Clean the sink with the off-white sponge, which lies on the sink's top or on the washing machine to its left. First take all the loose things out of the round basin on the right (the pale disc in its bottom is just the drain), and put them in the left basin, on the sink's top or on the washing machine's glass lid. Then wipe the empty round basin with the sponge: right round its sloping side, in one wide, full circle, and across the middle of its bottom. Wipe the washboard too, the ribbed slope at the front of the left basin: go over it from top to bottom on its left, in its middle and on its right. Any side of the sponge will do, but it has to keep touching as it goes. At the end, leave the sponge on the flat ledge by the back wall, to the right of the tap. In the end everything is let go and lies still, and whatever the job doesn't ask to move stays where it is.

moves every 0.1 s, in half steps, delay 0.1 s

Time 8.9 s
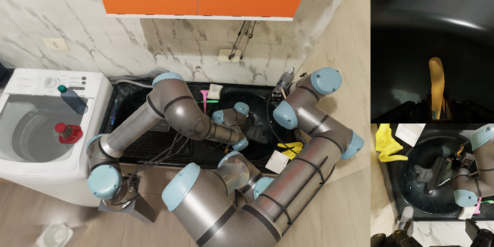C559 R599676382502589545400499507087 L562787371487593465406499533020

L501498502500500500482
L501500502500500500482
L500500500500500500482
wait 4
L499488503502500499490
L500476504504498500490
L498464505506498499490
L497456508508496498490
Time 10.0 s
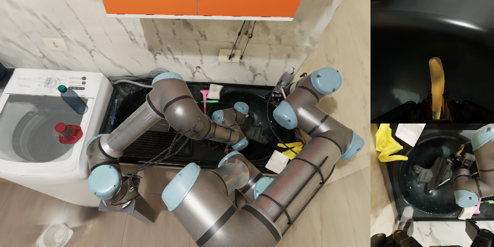C559 R599676382502589545400499507087 L562786372487593465406500533019

L496452506508496498490
L496450506510496497490
L498458505508496498490
L498458505508496498490
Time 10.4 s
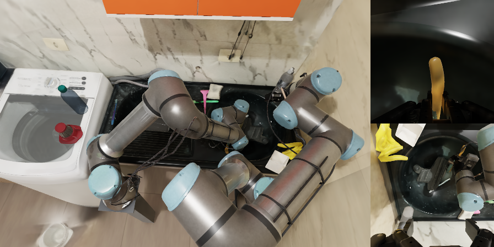C559 R599676382502589545400499507087 L562781373489594468405499531019

L498458505508496498490
L497456504508494498490
L496452504508494498490
L496452504511494499490
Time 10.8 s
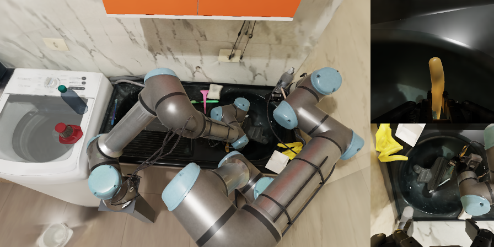C559 R599676382502589545400499507087 L561776374490595471404499529019

L496450506511494499490
L496450506511494499490
L496450506510496497490
L491452504510494497490
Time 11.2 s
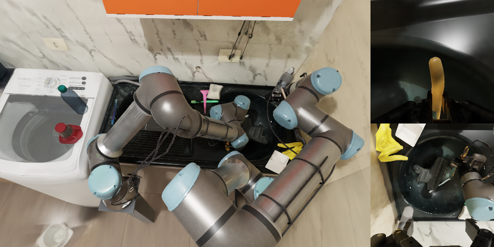C559 R599676382502589545400499507087 L561770375491596475404498527019

L487452504512494496490
L488464504508496498490
L492476502506496499490
L496486500
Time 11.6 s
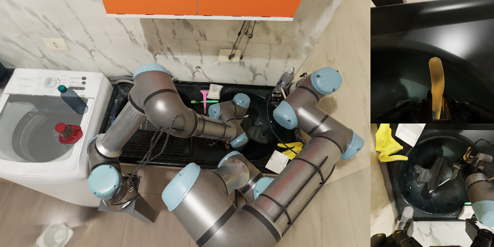C559 R599676382502589545400499507087 L560765375492597479403498525019

L497492499
L499496498
L499496498
hold
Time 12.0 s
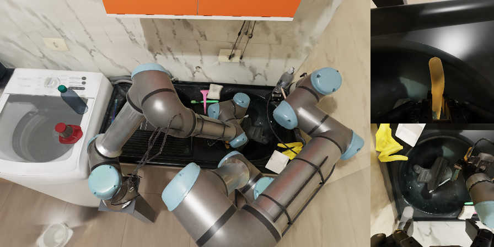C559 R599676382502589545400499507087 L559764376493598480403498524019

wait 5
L496492504502500499490
L488482508504498500490
L482474513508496498490
L478466515510496497490
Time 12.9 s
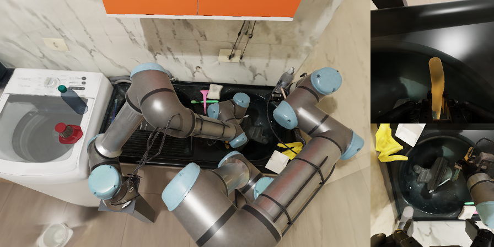C559 R599676382502589545400499507087 L559763376493598481403497524019

L478464518510494497490
L481470516508496498490
L476472514508494498490
L470474512511494499490
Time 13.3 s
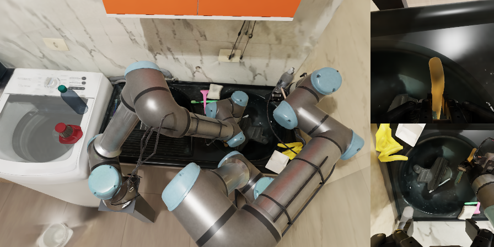C559 R599676382502589545400499507087 L556759377494599484402497522019

L465474511513494498490
L461474511513492498490
L461472511513492498490
L460472509513492498490
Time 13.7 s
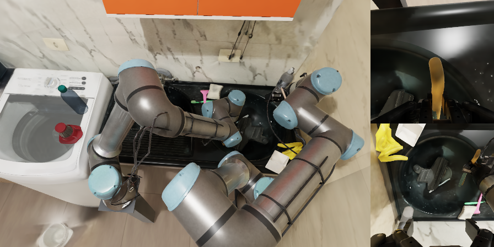C559 R599676382502589545400499507087 L552756379495599489402497519019

L464476509512494496490
L462482503512494496490
L460488500512494496490
L456492497513494498490
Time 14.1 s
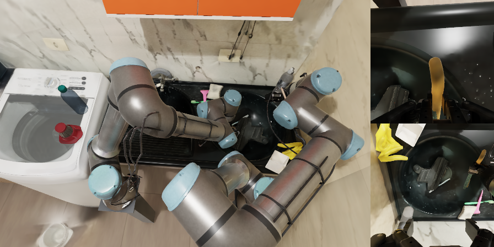C559 R599676382502589545400499507087 L548753380496600493401497516019

L454496493514492497490
L453496494514492497490
L452498493514492497490
L454498493513492498490
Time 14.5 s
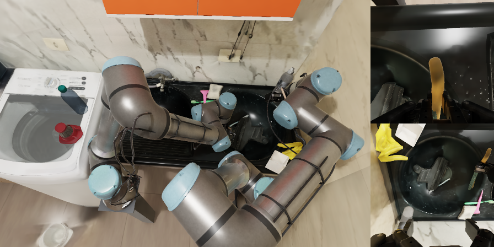C559 R599676382502589545400499507087 L542752379497600499401497513019

L454500492513494498490
L454502492513494498490
L453502490513494498490
L454504492512494496490
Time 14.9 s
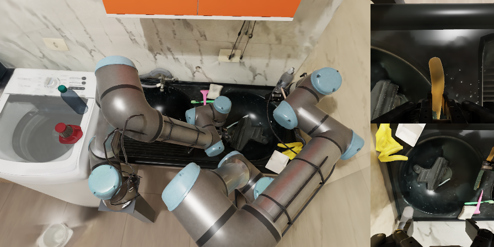C559 R599676382502589545400499507087 L537752378498600504401497510019

L455504491512494496490
L458504492510494497490
L462504492510494497490
L465502493508494498490
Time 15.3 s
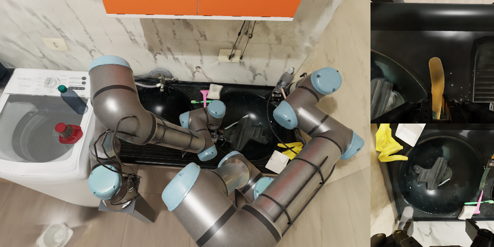C559 R599676382502589545400499507087 L531752377499600509400498507019

L472502494508496498490
L475502494506496499490
L478502495506496499490
L479502495506496499490
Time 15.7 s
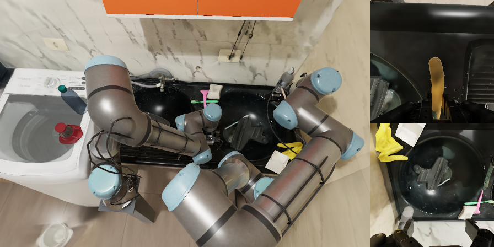C559 R599676382502589545400499507087 L527753376499599512400499505019

L480502496506496499490
L482502495506498499490
L483502497
L485502496
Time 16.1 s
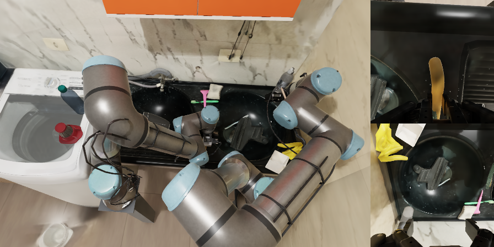C559 R599676382502589545400499507087 L525753375499599515400499504019

L486502498504498498490
L487502497
L487502497
L490500498
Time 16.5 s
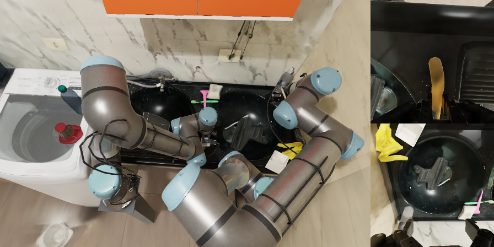C559 R599676382502589545400499507087 L523753375500599516400499504019

L490500498503498501490
L490500498
L492500497
L492502497502498499490
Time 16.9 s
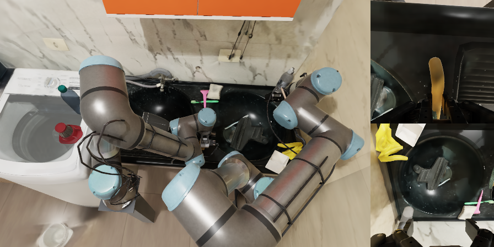C559 R599676382502589545400499507087 L522753375500599517400499503019

L492502497
L493502499504498498490
L493500499
L493500499
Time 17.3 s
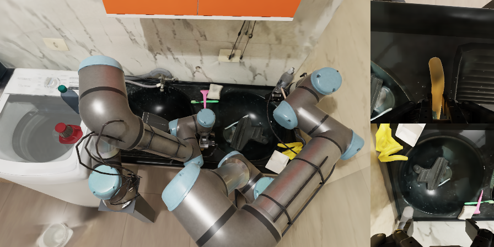C559 R599676382502589545400499507087 L521753374500598518400499502019

L491500500
L493500499
L493500499
L496500500
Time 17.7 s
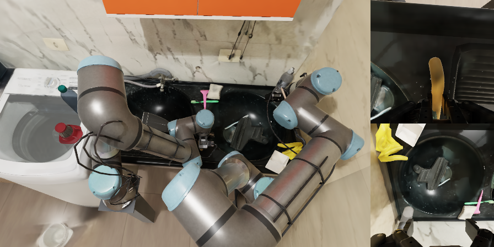C559 R599676382502589545400499507087 L520753374500598519400500502019

hold
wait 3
L500506500
L500508500
L500512500
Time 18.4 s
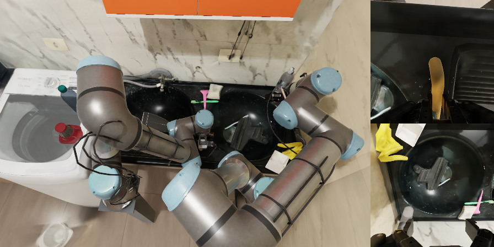C559 R599676382502589545400499507087 L520753374500598519400500502019

L500514500
L500516500
L500514500
L498514501
